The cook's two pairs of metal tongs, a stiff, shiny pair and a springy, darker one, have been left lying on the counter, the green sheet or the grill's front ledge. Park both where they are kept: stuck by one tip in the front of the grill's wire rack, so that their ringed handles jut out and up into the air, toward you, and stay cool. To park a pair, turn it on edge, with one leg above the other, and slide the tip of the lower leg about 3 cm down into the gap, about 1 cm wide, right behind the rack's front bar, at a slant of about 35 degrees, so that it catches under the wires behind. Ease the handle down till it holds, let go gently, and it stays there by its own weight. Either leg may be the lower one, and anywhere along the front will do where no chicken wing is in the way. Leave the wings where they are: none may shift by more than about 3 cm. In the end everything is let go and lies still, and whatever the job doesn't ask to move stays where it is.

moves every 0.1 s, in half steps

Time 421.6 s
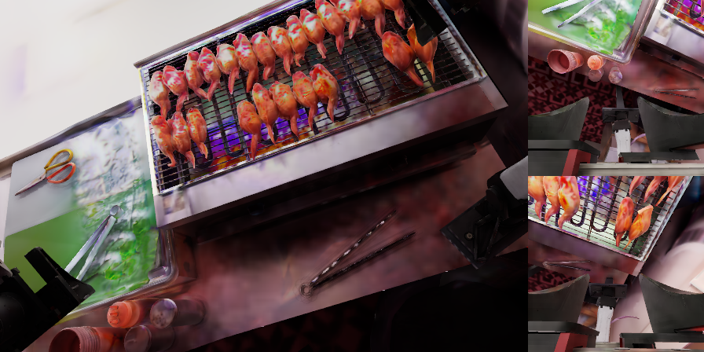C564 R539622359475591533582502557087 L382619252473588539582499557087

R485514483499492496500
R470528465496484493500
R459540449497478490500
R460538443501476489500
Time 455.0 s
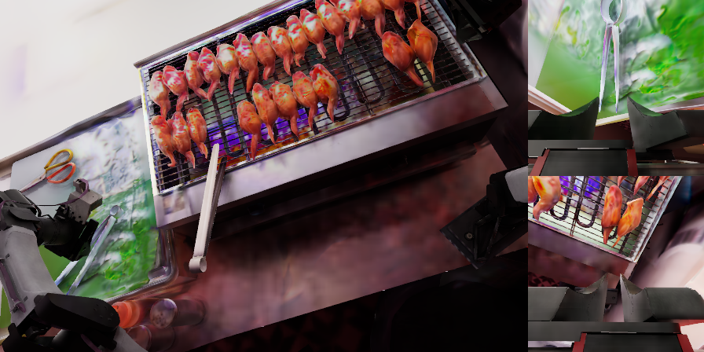C564 R550631359474588539580497560022 L329676286485597518585522452049

R511492518490498503500
R508494514492498502500
R506494515493496504500
R504494514493496504500
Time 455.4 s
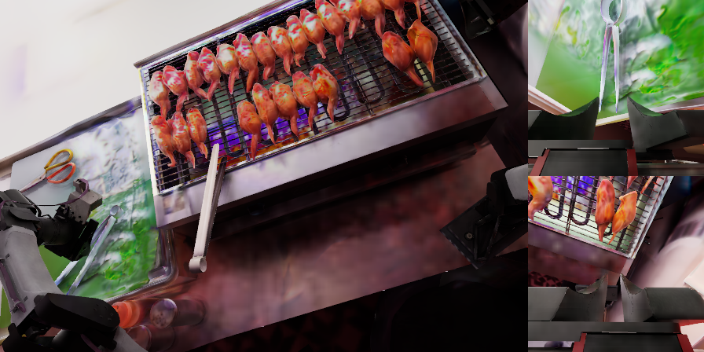C564 R553630360475590537582499557022 L329676286485597518585522452049

R504494514495496503500
R504496514494496502500
R501496512494494502500
R495496512495494503500
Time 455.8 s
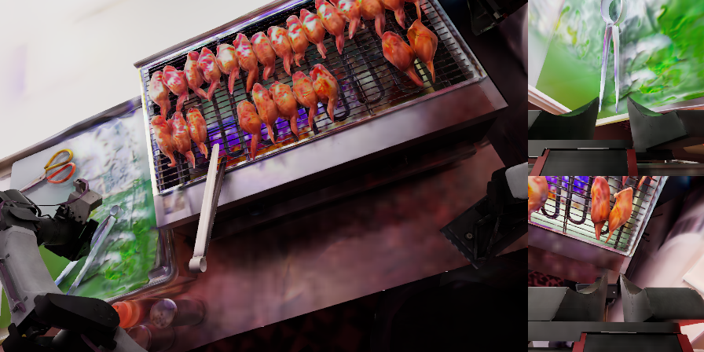C564 R555630361477590536584500555022 L329676286485597518585522452049

R492498510497492503500
R489496507497492503500
R489496507499492502500
R490496509499492504500
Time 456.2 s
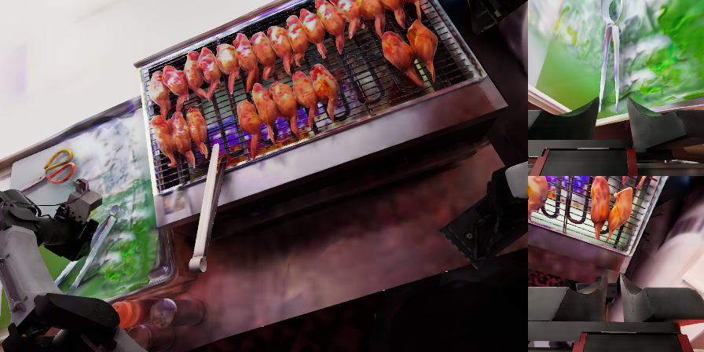C564 R555630361476591535583501555022 L329676286485597518585522452049

R489500507499492502500
R493500504499494502500
R496500501
hold
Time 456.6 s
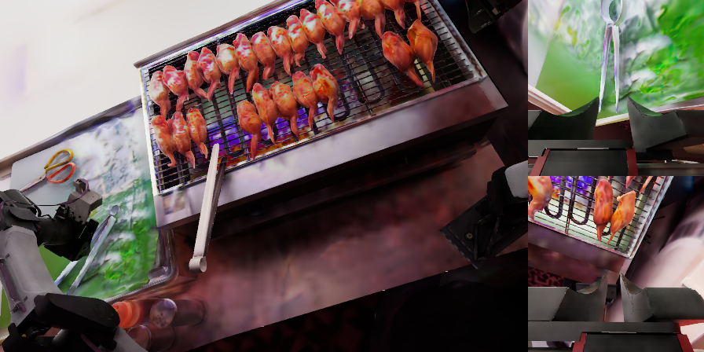C564 R554630362474590534582502558022 L329676286485597518585522452049

hold
hold
hold
L494510491499500496481
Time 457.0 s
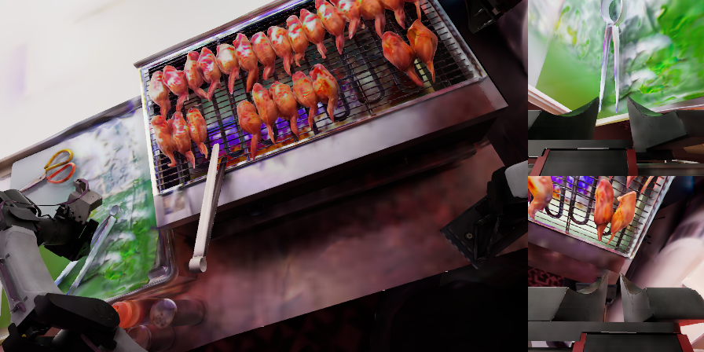C564 R554630362474590534581502558022 L329676286485597518585522452045

L487520481496500493481
L484536477495500489481
L486548479494500487492
L494550491497502488495
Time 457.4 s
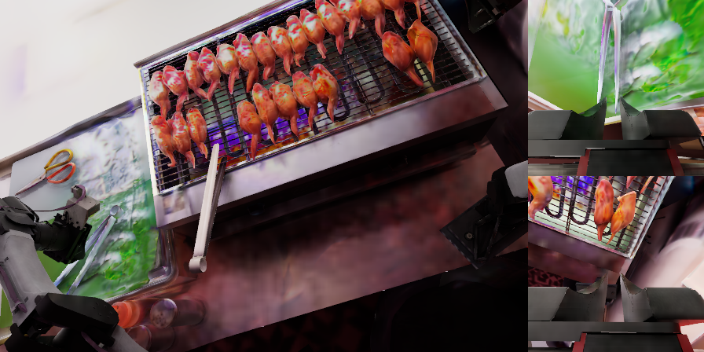C564 R554630362474590534581502558022 L326681282488598514587517454023

L499544502500504492500
L502528508501504496500
L503524510
L502528508
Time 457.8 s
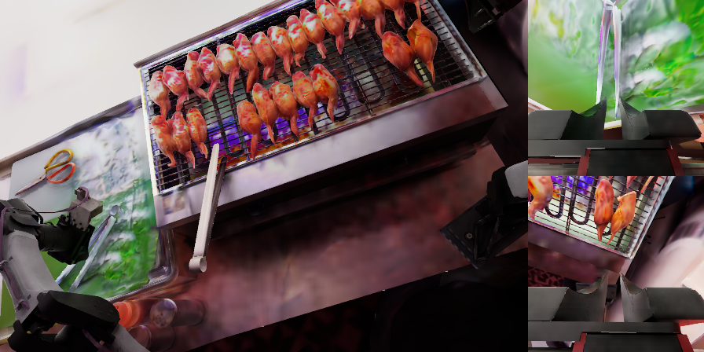C564 R554630362474590534581502558022 L325684283488598515587517453022

L505534505500502494500
L511536501498502492500
L513540501498502492500
L511538501498502494500
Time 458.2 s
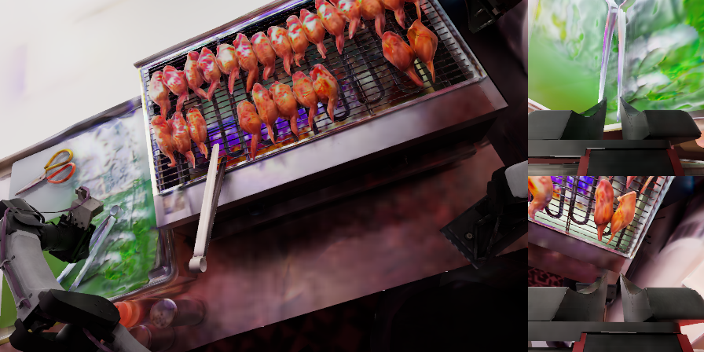C564 R554630362474590534581502558022 L324686284488598515587518453022

L512540499498502492500
L514538498498502492500
L514534498498502492478
L517532495497502490478
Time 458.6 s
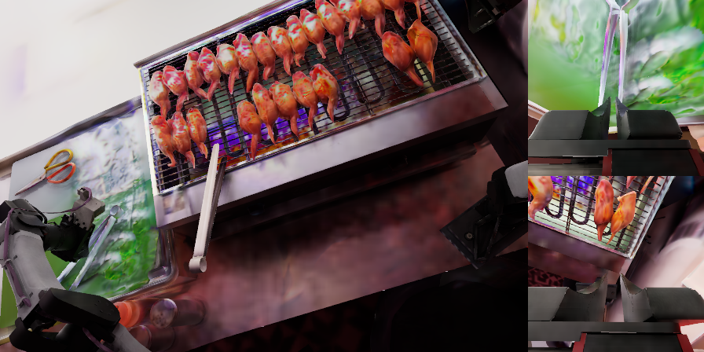C564 R554630362474590534581502558022 L323687284487598516587519454004

L517528495497504490493
L517528495497502490500
L515528496497502490500
L512522497498502492500
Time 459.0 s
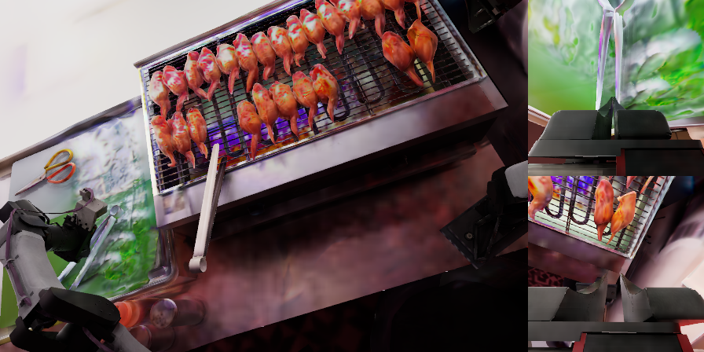C564 R554630362474590534581502558022 L324689284490598515587517453000

L510516497
L508508498
L504504499
hold
